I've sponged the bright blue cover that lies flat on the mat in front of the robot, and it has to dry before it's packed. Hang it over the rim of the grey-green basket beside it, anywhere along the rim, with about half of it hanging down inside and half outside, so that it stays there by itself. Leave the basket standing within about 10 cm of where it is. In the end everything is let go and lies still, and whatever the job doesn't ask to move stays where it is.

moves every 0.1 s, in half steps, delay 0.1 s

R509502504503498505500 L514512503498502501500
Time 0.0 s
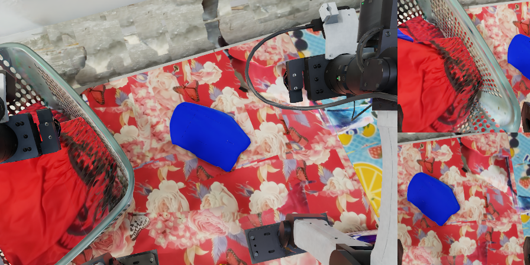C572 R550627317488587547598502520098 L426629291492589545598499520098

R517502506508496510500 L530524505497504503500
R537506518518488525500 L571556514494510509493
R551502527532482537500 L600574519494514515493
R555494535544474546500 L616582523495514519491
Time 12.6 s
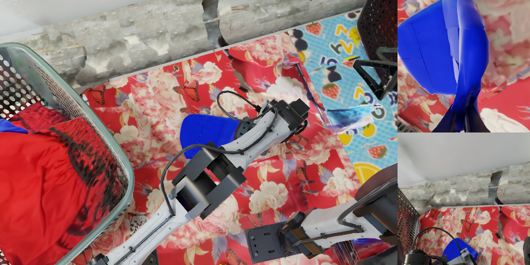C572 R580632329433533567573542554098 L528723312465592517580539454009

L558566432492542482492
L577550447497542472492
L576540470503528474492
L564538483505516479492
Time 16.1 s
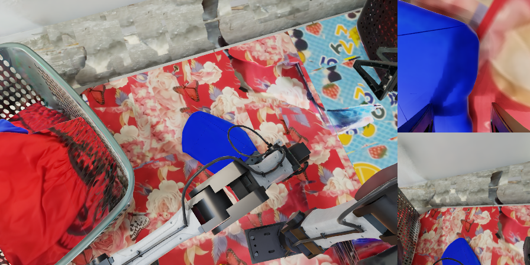C572 R580632329433533567573542554098 L540749296477596517569528434047

L501488502503500503500
L500478502507500504500
L498462501512500509500
L496444501515500514500
L497438503517502515500
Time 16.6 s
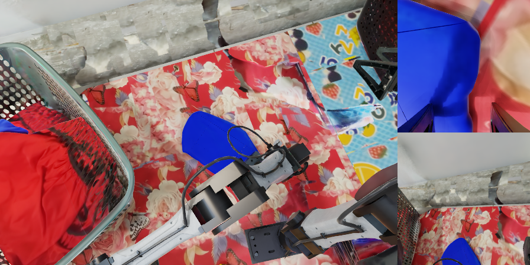C572 R581632329433533567573542554098 L539749296476595518569530434047

L498434508515502512500
L502438515515502508500
L504442517513502505500
L506448516512502503500
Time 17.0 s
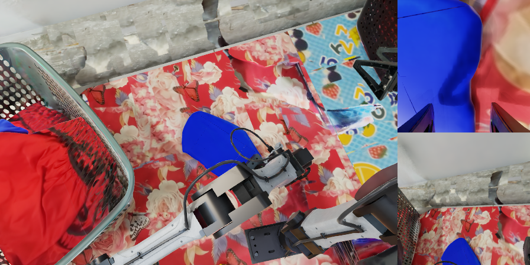C572 R581632329433533567573542554098 L538747294471593521567535435047

L507452514510502502500
L507452514510502502500
L509452515510502502500
L509458513508502500500
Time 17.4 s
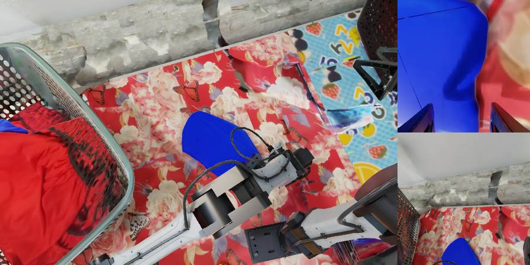C572 R581632329433533567573542554098 L538745295470593522567537436047

L510472509506502500500
L507486506
hold
hold
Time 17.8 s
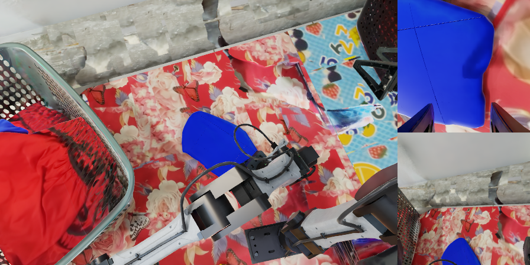C572 R581632329433533567573542554098 L539740296470592526566539436047

L502504500
L502504500
L500506500
L500506500
L500506498
L500506498
L500506500
L498506500
L499506498
L499506498
L499506498
L498506500
L499506498
L499506498
L499512498498496500500
L500518498
L500520498498494500500
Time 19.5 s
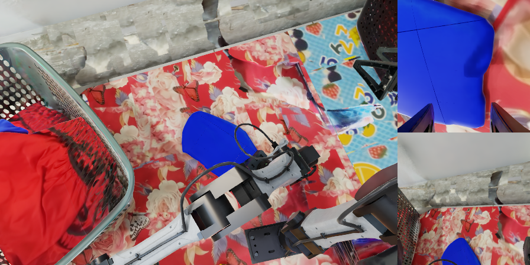C572 R581632329433533567573542554098 L539740297470592526566539436047

L500526498498492500500
L495536495496490501500
L490540491495490503500
L488540489493492504500
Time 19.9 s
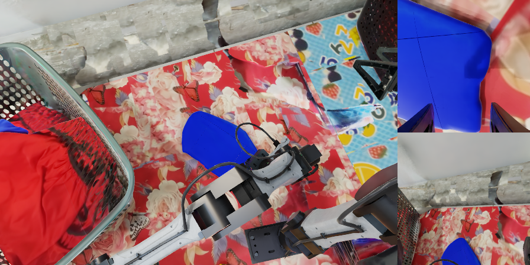C572 R581632329433533567573542554098 L541741298472592527569539439047

L488538489493492504500
L488536489493494504500
L485536488493494504500
L483538485493496504500
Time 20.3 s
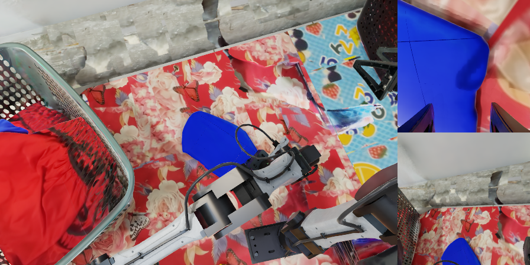C572 R581632329433533567573542554098 L542743298472592527570539441047

L485538488493496504500
L486540488493498504500
L488542489493498502500
L490540491493498502500
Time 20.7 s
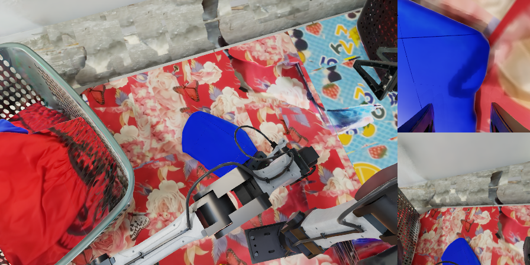C572 R581632329433533567573542553098 L541746297470592526570540441047

L492538492494498500500
L496540493494498500500
L496540493
L497542495
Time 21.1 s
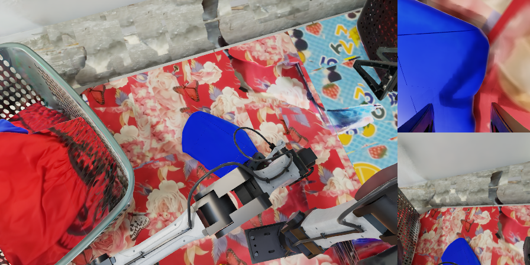C572 R581632329433533567573542553098 L540748297469592525570540441047

L496542493
L495540495
L497540495
L500500500500500500500
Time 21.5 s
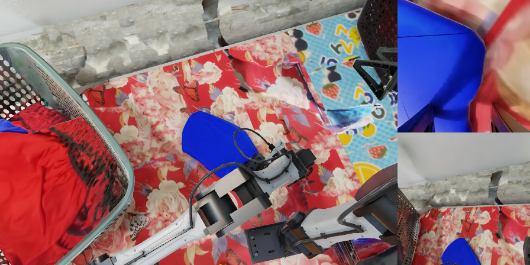C572 R581632329433533567573542553098 L540750297469592525570540440047

hold
hold
hold
L496508501500500500484
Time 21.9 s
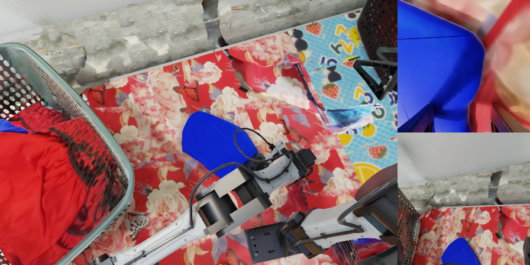C572 R581632329433533567573542553098 L540750297469592525570540440047

L493512504500500500484
L490516506500500500492
L488522507
L486524507
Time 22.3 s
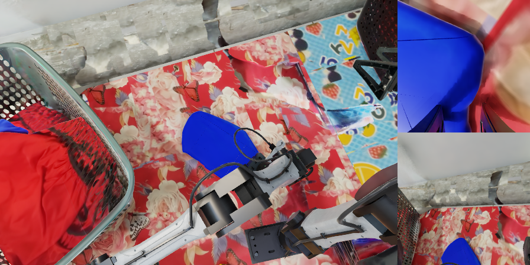C572 R581632329433533567573542553098 L541750297470592526570540441032

L485526502500500502486
L485526500497502503486
L484526500497502503475
L484526500497502503481
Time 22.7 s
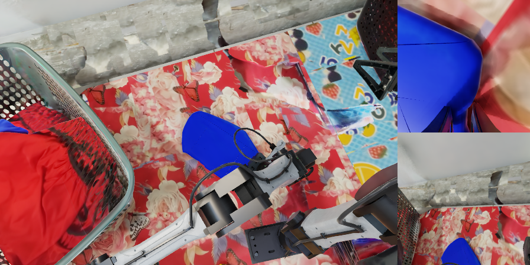C572 R581632329433533567573542553098 L541750298470592526570539441014

L484526500497500503491
L482526499497500503492
L482526499497500503492
L482526499
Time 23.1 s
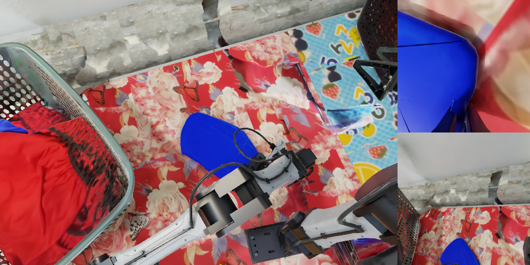C572 R581632329433533567573542553098 L541750298471592526570539441009

L482524499
L484522500
L484520498
L484520498
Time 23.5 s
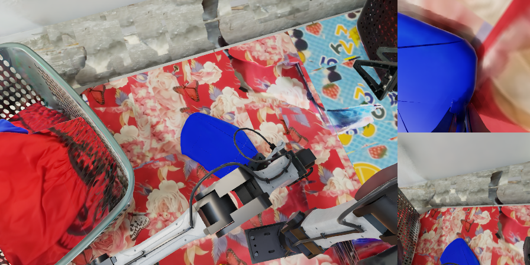C572 R581632329433533567573542553098 L541751298471592526570539440009

L484520498
L484520498
L484520498
L484502500
L484486500
L481438503
L478390507
L483344510
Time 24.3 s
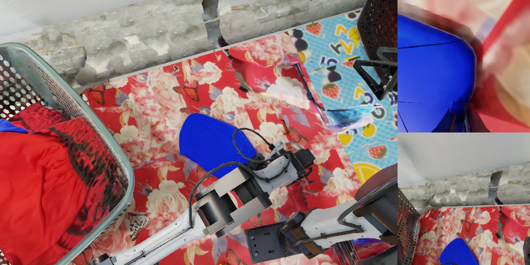C572 R581632329433533567573542553098 L539751297469592526569540440009

L502300517
L516306517503502495492
L515334508
L508386502
